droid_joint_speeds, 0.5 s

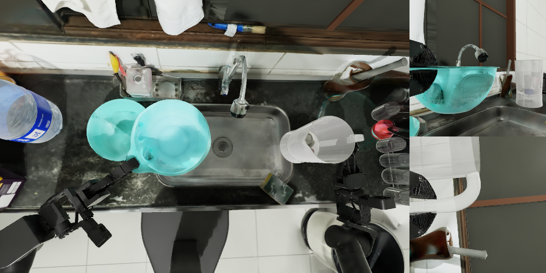R joints 34 -46 -7 -83 -65 -45 26, 397 -529 189, 98 8 15, 10 -99 -9, 17. L joints 36 40 16 -121 -57 -44 10, 328 148 225, 60 -80 0, 1 0 -100, 3. Camera 299 5 856, 16 -9 -98, -2 -100 9

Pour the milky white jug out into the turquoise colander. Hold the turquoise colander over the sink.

[-0.29, -0.10, 0.04, 0.25, -0.08, 0.15, 0.61, 1.00, -0.36, -0.06, -0.46, 0.14, -0.22, -0.04, 0.00, 1.00]
